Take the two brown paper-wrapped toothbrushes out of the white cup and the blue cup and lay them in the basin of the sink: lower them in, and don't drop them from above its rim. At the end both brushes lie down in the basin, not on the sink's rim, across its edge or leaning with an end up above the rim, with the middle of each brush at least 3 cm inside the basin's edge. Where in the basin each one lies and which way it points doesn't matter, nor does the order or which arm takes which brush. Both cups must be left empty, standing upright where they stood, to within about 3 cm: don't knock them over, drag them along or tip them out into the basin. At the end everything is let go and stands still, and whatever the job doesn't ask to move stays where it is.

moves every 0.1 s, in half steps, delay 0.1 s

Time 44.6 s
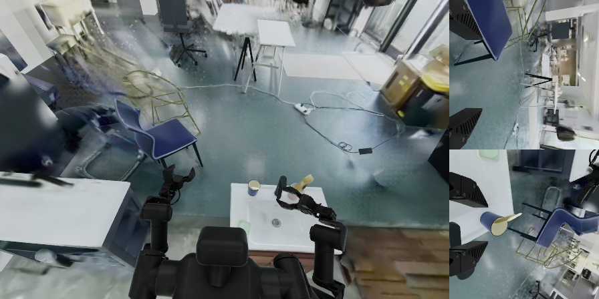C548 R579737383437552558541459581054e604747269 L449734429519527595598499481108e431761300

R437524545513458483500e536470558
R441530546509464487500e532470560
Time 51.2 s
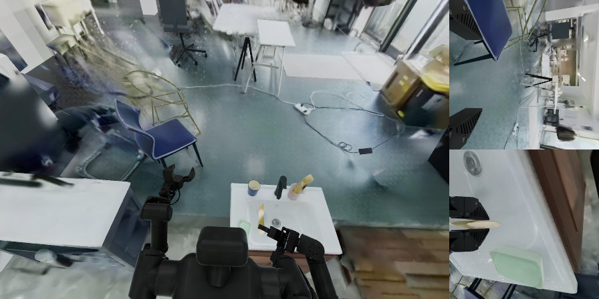C548 R561793356468579552413453517015e606740248 L449734429519527595598499481108e431761300

R494560506502490496490
R496544504
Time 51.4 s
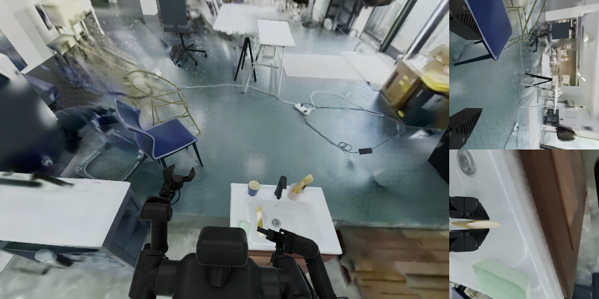C548 R561800356467579551412455513015e606741249 L449734429519527595598499481108e431761300

R494528504
R496520504
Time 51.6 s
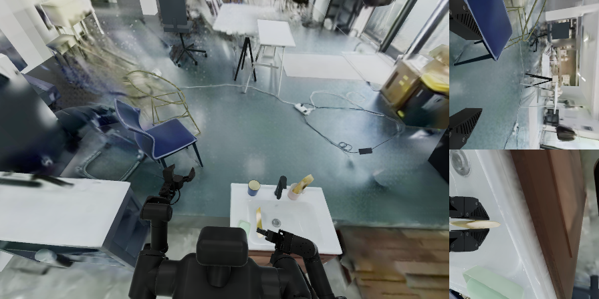C548 R561803356467579551412455513015e605741250 L449734429519527595598499481108e431761300

R496510504502500500540
R498506502500500500540
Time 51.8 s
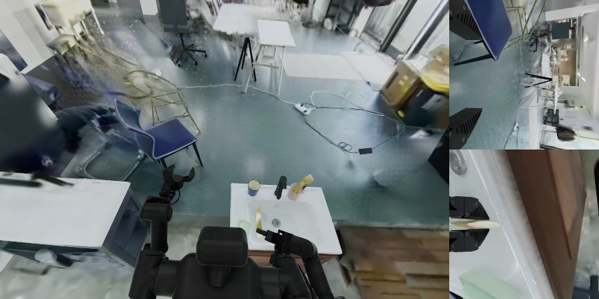C548 R561804357467579552411455512019e605742250 L449734429519527595598499481108e431761300

R496500502500500502535
R498500502500500500517
